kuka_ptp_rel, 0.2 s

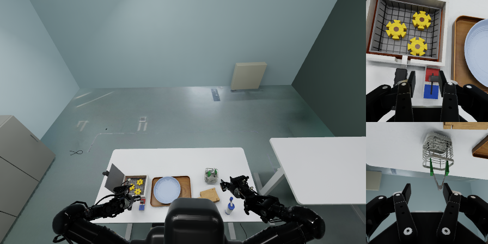R joints 106 -69 -46 121 -72 -4 -24, 401 -269 219, 73 20 -65, -27 96 -1, 61. L joints -106 66 62 -115 43 3 15, 324 338 119, 45 -9 -89, 11 -98 15, 39. Camera -54 -2 1239, 69 1 -72, 0 -100 -2

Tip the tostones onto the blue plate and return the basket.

R: GRIP(61.8)
L: PTP_REL {A1 -1.74, A2 2.42, A3 1.56, A4 -1.31, A5 5.59, A6 -0.63, A7 2.66}
L: GRIP(42.6)
